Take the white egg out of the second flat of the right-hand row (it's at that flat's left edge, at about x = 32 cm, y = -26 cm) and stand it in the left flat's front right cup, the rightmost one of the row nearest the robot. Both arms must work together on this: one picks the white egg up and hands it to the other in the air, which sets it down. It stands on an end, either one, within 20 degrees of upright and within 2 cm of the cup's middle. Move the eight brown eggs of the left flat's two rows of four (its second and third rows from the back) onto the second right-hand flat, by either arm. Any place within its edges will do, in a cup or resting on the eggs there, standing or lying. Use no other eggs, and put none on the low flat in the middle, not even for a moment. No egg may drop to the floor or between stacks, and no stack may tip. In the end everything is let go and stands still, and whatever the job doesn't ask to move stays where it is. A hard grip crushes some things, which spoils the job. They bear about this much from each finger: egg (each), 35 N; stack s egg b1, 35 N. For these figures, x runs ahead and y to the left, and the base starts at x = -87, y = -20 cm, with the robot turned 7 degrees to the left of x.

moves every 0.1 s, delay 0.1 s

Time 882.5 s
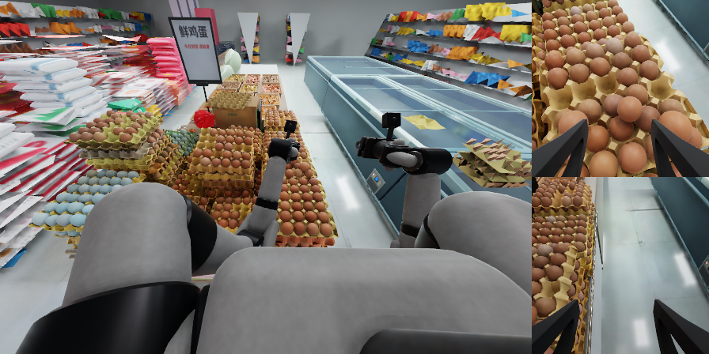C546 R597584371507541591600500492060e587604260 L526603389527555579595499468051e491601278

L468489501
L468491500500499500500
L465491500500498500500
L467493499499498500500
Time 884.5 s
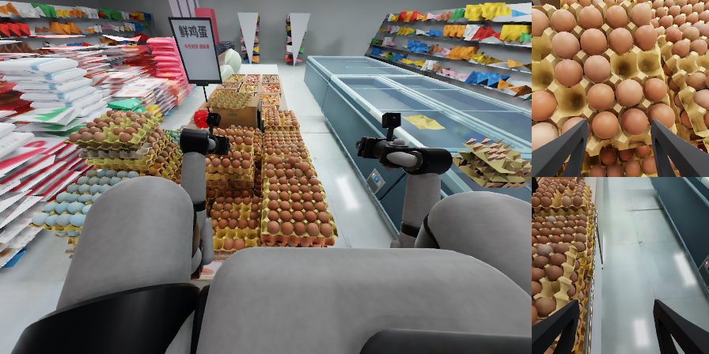C546 R597584371507541591600500492060e587604260 L455595381514560579598500482051e455601273

L467508488497499500500
L468511487496499500500
L468512487496498501500
L468512488496498501500
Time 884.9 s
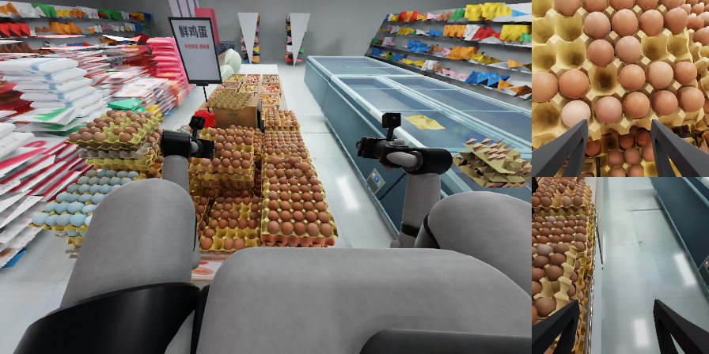C546 R597584371507541591600500492060e587604260 L441597376512563577599500485051e448600269

L468514487495499500500e478494486
L470516486495499500500e478493485
L468517485495498502500
L470519484494498502500
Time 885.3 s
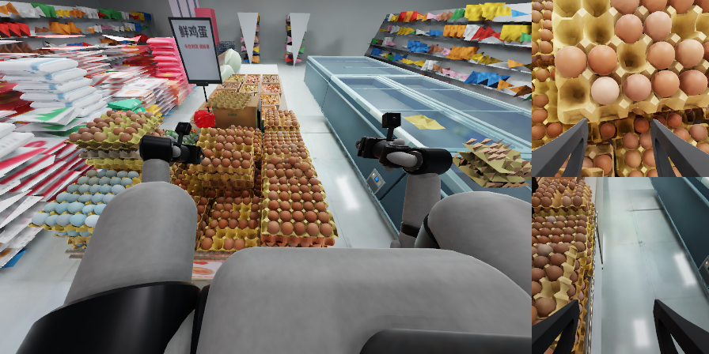C546 R597584371507541591600500492060e587604260 L429602371510567574599499487051e440598264

L471521483494498501500
L474522483494499500500
L475524481493499500500
L478525481493498500500
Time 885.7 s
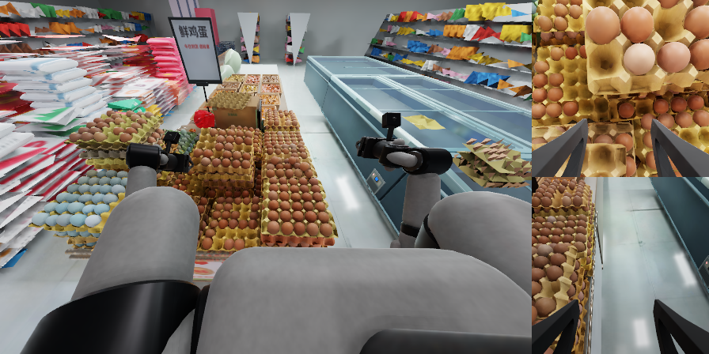C546 R597584371507541591600500492060e587604260 L417609365507573568600500490051e436597258

L479525481493498501500
L481527481493499500500
L480528480492499500500
L480528480492498500500
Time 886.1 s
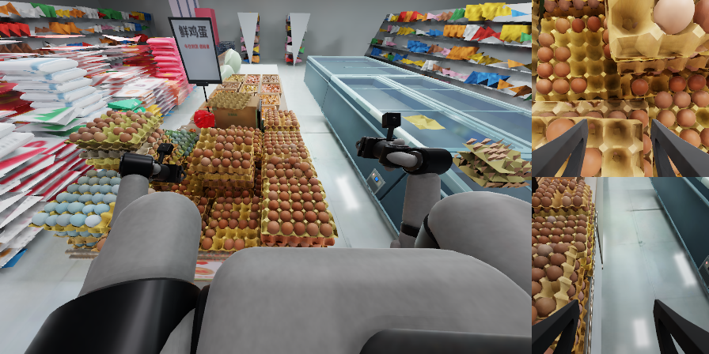C546 R597584371507541591600500492060e587604260 L409619357505579561600499493051e433596253

L481527480493499501500
L480527480493499501500
L480528479492498501500
L488518487495499500500
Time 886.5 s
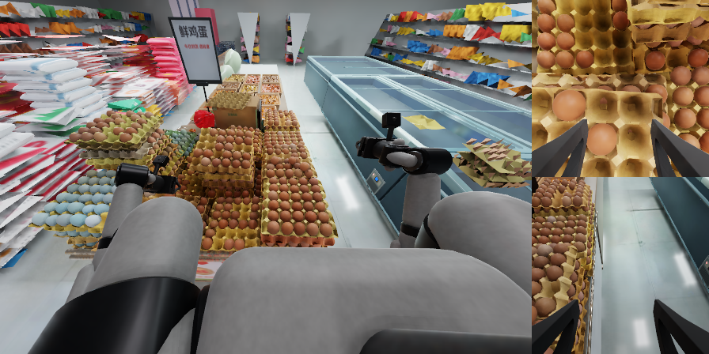C546 R597584371507541591600500492060e587604260 L402629350503584554600499495051e431596249

L491516491497499501500
L491519492497499501500
L490522490496499501500e497499495
L494516492497500500500e497498496
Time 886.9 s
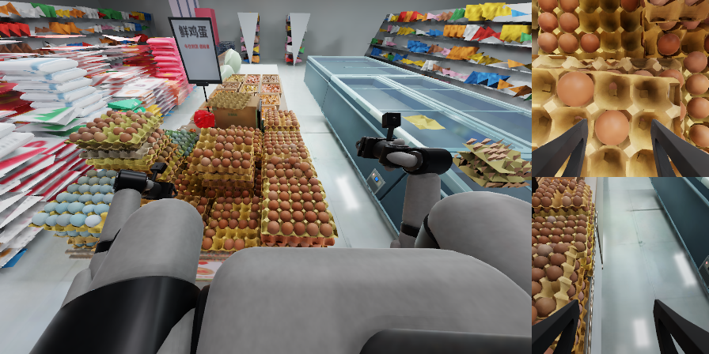C546 R597584371507541591600500492060e587604260 L398636346502587550600499496051e430595248

L497512496
L498512498
L498514497
L499514497
